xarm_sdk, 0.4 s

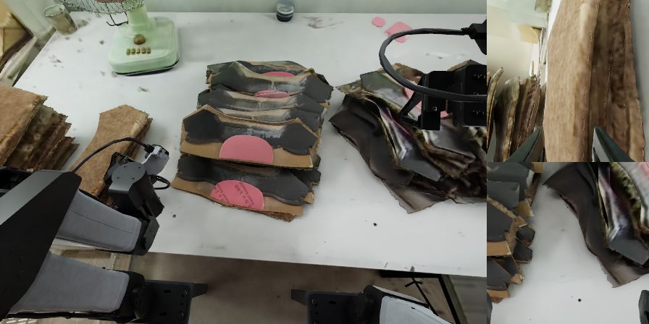R 279 -270 299, 47 1 -88, 1 -100 -1, 98. L 302 333 74, 73 65 -21, 2 -33 -94, 33. Camera 54 0 552, 47 5 -88, 6 -100 -2
right.set_servo_cartesian([279.5, -269.6, 298.6, -179.6, -28.1, 0.1])
right.set_gripper_position(850)
left.set_servo_cartesian([302.0, 333.2, 73.7, -102.8, -14.3, -44.9])
left.set_gripper_position(289)

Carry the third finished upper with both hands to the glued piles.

right.set_servo_cartesian([279.6, -269.6, 298.8, -179.6, -28.2, 0.1])
left.set_servo_cartesian([304.2, 330.4, 60.0, -103.3, -14.0, -45.9])
left.set_gripper_position(298)
